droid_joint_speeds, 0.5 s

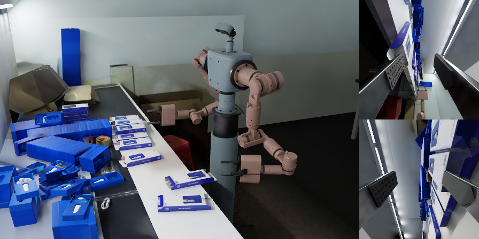R joints -130 106 97 -110 145 25 -66, 415 -333 113, 100 -3 1, 1 0 -100, 81. L joints -78 -107 4 -97 -97 112 11, 232 424 71, 91 -41 0, 0 0 100, 54. Camera 944 1739 874, -32 -88 -34, -94 34 0

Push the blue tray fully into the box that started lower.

[0.00, 0.00, 0.00, 0.00, 0.00, 0.00, 0.00, 0.00, -0.02, 0.02, 0.02, 0.20, 0.10, -0.01, 0.19, 0.36]
